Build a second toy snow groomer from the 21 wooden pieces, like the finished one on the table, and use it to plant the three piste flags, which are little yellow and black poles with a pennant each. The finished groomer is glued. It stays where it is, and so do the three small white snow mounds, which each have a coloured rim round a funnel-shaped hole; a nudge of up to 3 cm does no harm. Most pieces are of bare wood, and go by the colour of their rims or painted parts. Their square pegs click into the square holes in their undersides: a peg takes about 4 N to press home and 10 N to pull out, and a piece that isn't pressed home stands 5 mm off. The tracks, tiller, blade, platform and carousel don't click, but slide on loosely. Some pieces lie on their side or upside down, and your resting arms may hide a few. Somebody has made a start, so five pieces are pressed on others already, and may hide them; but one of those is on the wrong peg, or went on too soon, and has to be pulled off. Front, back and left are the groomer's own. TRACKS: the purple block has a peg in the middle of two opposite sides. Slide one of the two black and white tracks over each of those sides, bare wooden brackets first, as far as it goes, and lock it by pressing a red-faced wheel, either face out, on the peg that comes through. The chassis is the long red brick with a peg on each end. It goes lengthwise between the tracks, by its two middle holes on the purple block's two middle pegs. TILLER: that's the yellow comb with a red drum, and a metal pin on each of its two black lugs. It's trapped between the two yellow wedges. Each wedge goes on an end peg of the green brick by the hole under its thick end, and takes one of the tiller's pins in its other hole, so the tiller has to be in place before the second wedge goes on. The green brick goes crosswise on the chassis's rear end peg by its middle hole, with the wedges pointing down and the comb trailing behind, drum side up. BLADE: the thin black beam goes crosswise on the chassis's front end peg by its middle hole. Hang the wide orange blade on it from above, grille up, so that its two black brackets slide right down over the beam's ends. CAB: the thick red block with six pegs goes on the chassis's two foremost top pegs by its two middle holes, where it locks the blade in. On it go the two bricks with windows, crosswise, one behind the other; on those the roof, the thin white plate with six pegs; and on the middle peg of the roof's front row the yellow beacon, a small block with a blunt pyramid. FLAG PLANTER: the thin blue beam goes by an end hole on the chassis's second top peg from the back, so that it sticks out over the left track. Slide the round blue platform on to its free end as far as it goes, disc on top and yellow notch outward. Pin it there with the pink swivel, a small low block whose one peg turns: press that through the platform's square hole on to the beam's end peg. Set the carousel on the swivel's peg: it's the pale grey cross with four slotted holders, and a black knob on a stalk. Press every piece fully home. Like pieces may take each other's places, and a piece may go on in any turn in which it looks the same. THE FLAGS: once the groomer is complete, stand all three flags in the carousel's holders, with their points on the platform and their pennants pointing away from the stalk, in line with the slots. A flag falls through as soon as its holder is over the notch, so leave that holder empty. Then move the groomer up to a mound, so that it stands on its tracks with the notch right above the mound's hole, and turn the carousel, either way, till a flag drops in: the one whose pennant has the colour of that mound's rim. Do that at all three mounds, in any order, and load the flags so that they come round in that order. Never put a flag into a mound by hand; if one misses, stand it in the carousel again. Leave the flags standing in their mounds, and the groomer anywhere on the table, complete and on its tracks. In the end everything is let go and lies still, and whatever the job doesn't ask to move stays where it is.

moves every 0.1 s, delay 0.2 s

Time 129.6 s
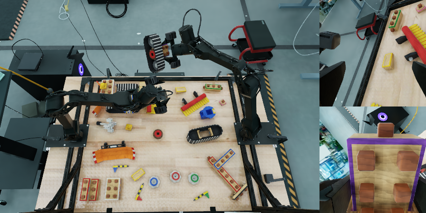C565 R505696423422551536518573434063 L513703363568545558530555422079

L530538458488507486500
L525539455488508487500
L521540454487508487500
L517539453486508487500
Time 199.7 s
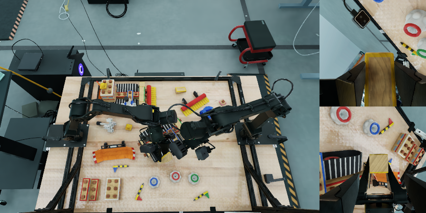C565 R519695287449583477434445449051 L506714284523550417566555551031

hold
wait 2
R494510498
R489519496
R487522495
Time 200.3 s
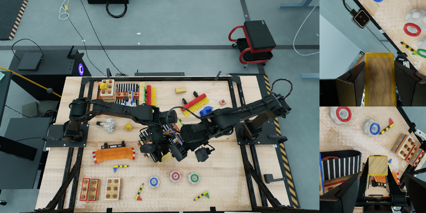C565 R519696287448582477434444450051 L506715284523550417566555551031

R488520494499501500500
R490517495
R491515496
R493510497
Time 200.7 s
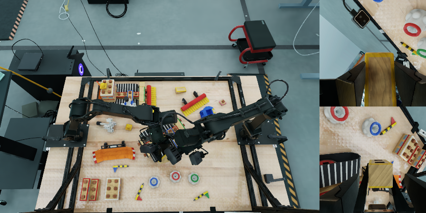C565 R514703286448582477433444451051 L506715284523550417566555551031

R495507497
R498504498
hold
R500501501500500500460
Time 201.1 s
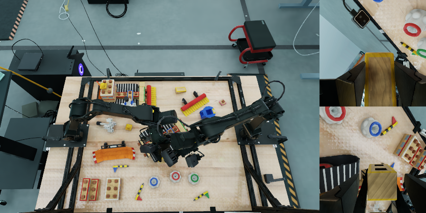C565 R512707284448582477433444451051 L506715284523550417566555551031

R500501501500500500460
R500500500500500500460
R500500500501500500470
R500500500500500500470
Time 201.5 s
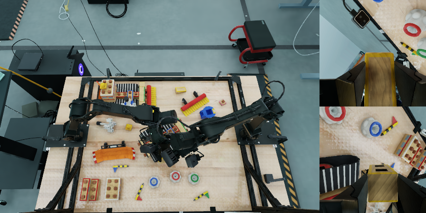C565 R512708284448582477433444451031 L506715284523550417566555551031

R500500500500500500470
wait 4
L499501501500500500519
L500501501501500500519
L500500500501500500517
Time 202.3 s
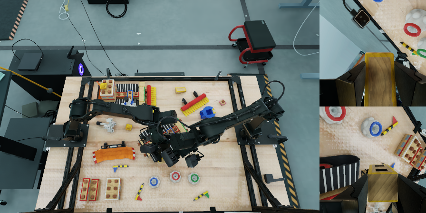C565 R512708284448582477433444451031 L506715284523550417566555551031

hold
hold
hold
hold
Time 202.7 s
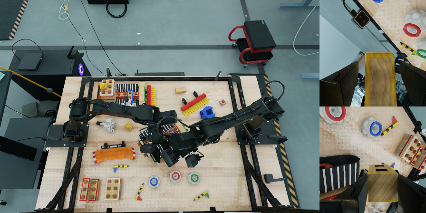C565 R512708284448582477433444451031 L506715284523551417566555552048

L498496506
L496492513
L493487522
L492483527
L494489518
L498496506
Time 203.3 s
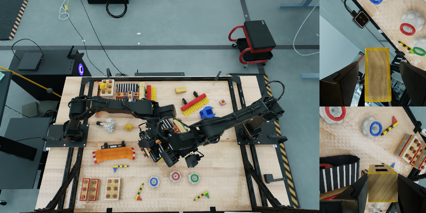C565 R512708284448582477433444451031 L504711290523551417565555552048

hold
hold
hold
hold
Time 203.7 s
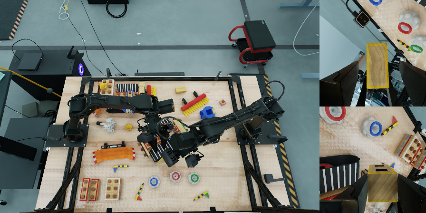C565 R512708284448582477433444451031 L503709293523551417566555552048

hold
R505499487 L498499502509504493495
R510498473 L496498504519508485495
R511499469 L495503504525513479500
R510502473 L496509503526514479500
R521499481500495492490 L497513503527515481500
R533494487499491485490 L498513504528516481500
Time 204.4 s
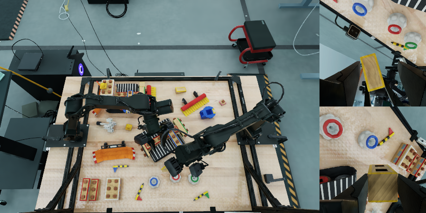C565 R516708274448583477433444450031 L501710295525567430584521551044

R541493499495502480490 L498513506527517483500
R542495506493516477490 L498513507527518483500
R532501511493528480490 L498512508528518484500
R520505513494534485490 L499511509528518485500
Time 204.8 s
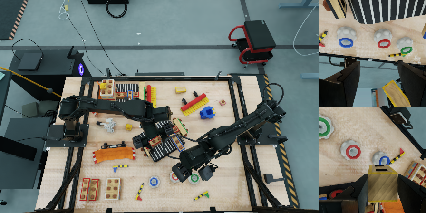C565 R530705272469591473420460456031 L500716297530582451594483529044

R513511513496536489490 L500509510528519486500
R511514514496537490490 L500508510529519487500
R511516513496537491490 L500507512530518488500
R510517513495538492490 L499506512530518489500
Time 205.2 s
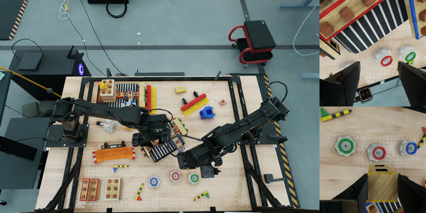C565 R536707276474594480404473496031 L500719300537589472592461498044

R509518512496537494490 L500505513530519491500
R510519513496537494490 L500504513531519492500
R510520512496538495490 L499503514532518493500
R510519512496538496490 L498502513532517494500
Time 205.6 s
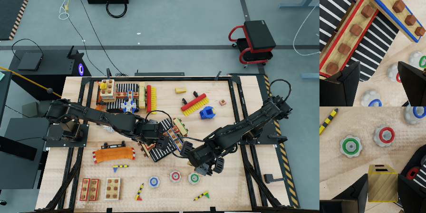C565 R541715281475596489416484552031 L500722305547588500577459452044

R511520512496538497490 L499502513532516496500
R511520512497538497490 L499502514533516497500
R511520512497538498490 L501506515529513499500
R511519512496538499490 L504509515525510499500
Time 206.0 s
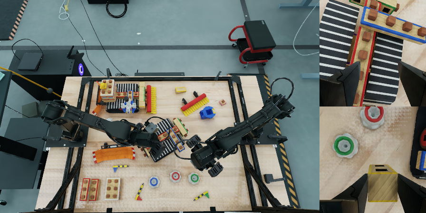C565 R544722285476597496448490585031 L500722309556580522561478424044

R510518512496538499490 L503506509514505500500
R509518512497538499490 L501502503505501500500
R508516513497538501490
R507516514498538501490
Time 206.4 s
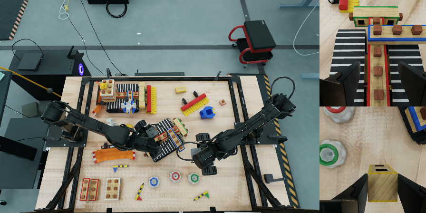C565 R548729290478597505499495600031 L501724313560571536551501414044

R504514515498539501490
R501512516498539502490
R494510520499538503490
R487508524499538503490
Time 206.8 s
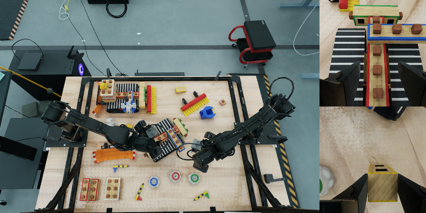C565 R550735297482597514556498583031 L501724313560571536551500414044

R479504529499529502490
R475501532499520502490
R479500528500510501490
R484500523500504500490
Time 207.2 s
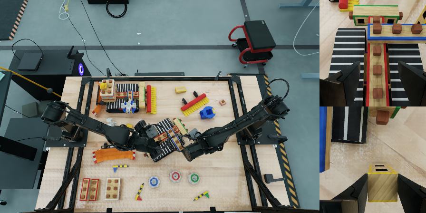C565 R543738309486597520585501553031 L501725313560571536551500414044

R491499512
R497500504
hold
hold
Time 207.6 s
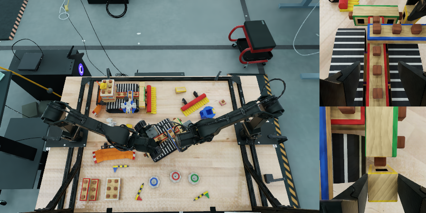C565 R539737315487597521586501550031 L501724313560571536551500414044

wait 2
L507508505
L514515508
L517519511
L516518509501501499500
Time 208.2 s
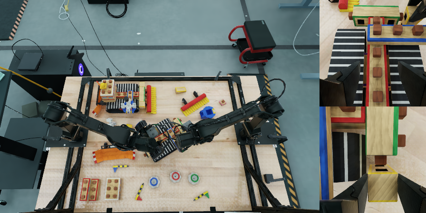C565 R539738314487597521586501550031 L503726314560571536551500414044

L513515508
L511513507
L508510505
L506508504
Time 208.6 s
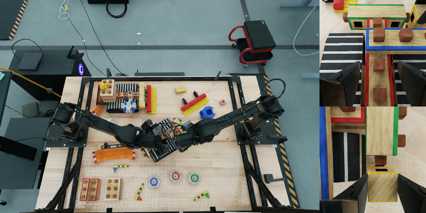C565 R539738314487597521586501550031 L509733318561570536551501414044

L504503502
hold
L500500500499500500460
L499501500500500501460
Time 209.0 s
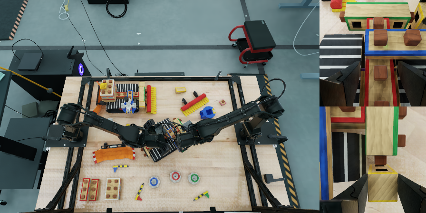C565 R539738314487597521586501550031 L511736319561570536551500414044

L499501500500500501469
L500500500500500500469
L500500500500500500469
hold
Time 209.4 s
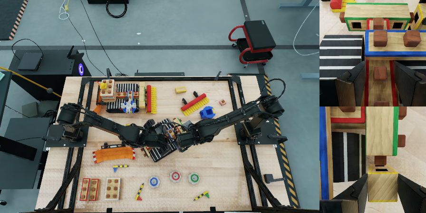C565 R539738314487597521586501550031 L511735319561570536551500414031

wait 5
R498499500
R496497502
R497498502
R498499500
hold
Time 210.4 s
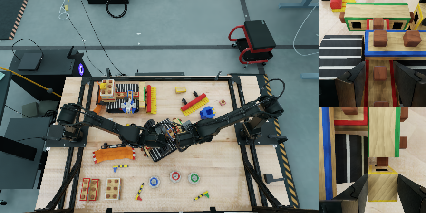C565 R538737315487597521587501550031 L511735319561570536551500414031

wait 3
R500499502
R499499504
R498499505 L501500498
R497499504 L503500495
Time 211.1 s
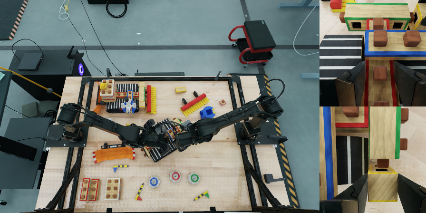C565 R538737315487597521587501550031 L511735319561570536551500414031

R496499506501500501490 L504500493
R495499509 L505500492
R494498511502501502490 L506500491
R492496511503501502490 L506499491
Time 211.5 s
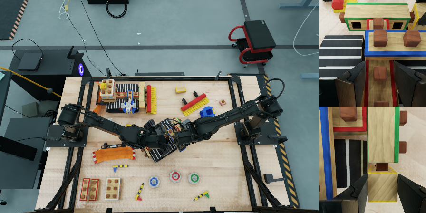C565 R538737317488597520587500550031 L511735319560570538552502415031

R495497507502501502490 L504499492
R496497505 L503499494
R500499497500500501490 L499499502
R503501491499499499490 L494500509
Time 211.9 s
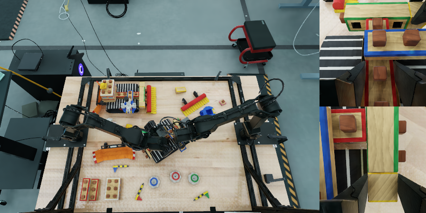C565 R537737318488597521586500551031 L512735319559570540554503416031

R501500493 L496500506
R500499497 L498500503
hold
L499501501
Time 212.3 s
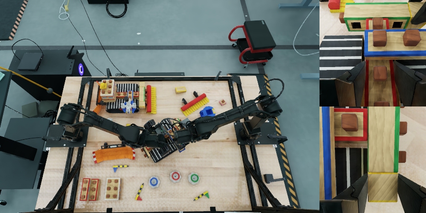C565 R537737317487597522587501550031 L511735319561571536550500413031

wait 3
R500499500500500501519 L499500501500499500519
R500500500500500500519 L500500500500500500519
R500500500500500500517 L500501501500500500517
hold
hold
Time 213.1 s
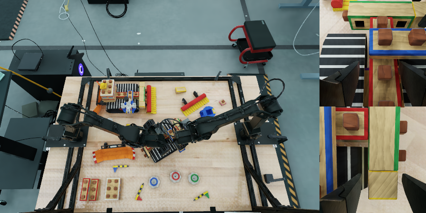C565 R537737317486597521586501550047 L511736319561571536551501414047

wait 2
R502493498 L496494496
R503485496 L490490494
R503474494 L483482490
R504468493 L479477488
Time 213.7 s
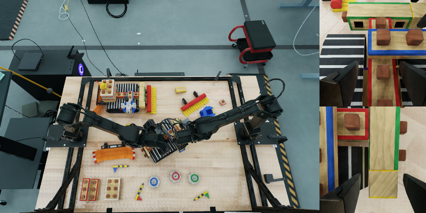C565 R537735316486597521586501551048 L510735318561571536550500414049

R502478496 L486484493
R501492499 L495495498
hold
hold
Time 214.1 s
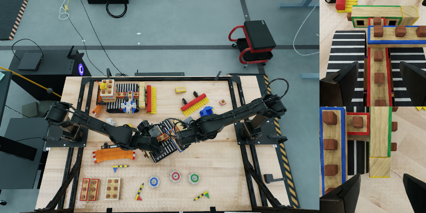C565 R538726314486597521586501551048 L504728315561571536550500414049

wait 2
R500496514499492496500 L494489499
R501492527499484492500 L487479499
R502496541497476490500 L477472500
R504502546496473489500 L470472502
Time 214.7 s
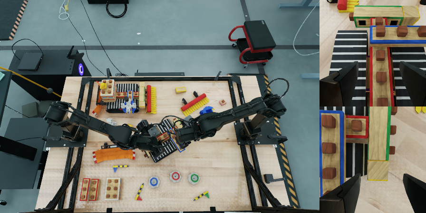C565 R538724320489598519581498559048 L502724315561571536550501414049

R507507549495471490500 L470475503
R509507548494470492500 L474480503
R513507547493470495500 L479484502
R514506547493471498500 L483486502
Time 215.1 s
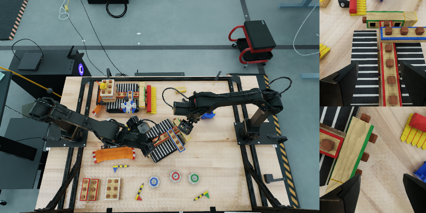C565 R541726339497600509552494585048 L491714316561570536550500414049

R518507545494471500500 L491492501
R519506544494471501500 L497497501
R523506542494471503500
R524505541495471506500
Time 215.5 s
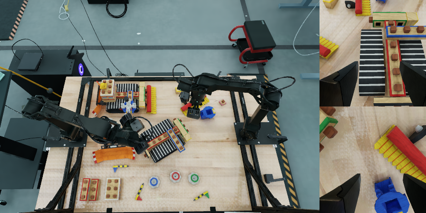C565 R548729357496600498514503599048 L486710316561570536550501414049

R526506540497471508500
R528506539498471509500
R528507534499473510500
R528508532501474510500
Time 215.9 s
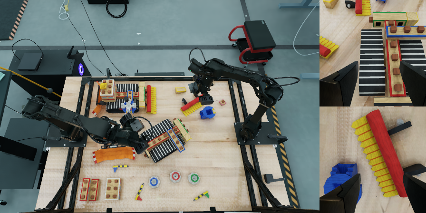C565 R559731373489599489474508596048 L486710316561570536550501414049

R521511522502480508500
R514513515502486507500
R506509506501494504500
R502503502
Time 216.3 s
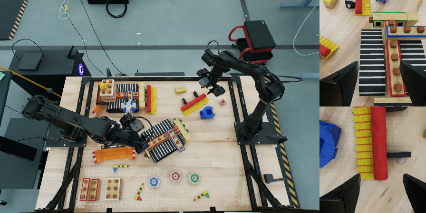C565 R568734382481597486449502586048 L486710316561570536550501414049

hold
hold
hold
hold
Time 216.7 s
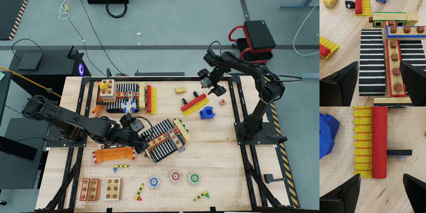C565 R569736383479597486446500584048 L486710316561570536550500414049

R497511499
R495522498
R494528497
R495526497
R495522497
R496518498
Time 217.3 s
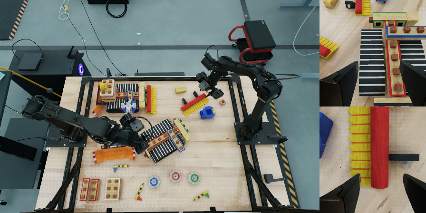C565 R567745382479597486446500584048 L486710316561570536550500414049

R497514498
R498510498
R499505499
R500502500
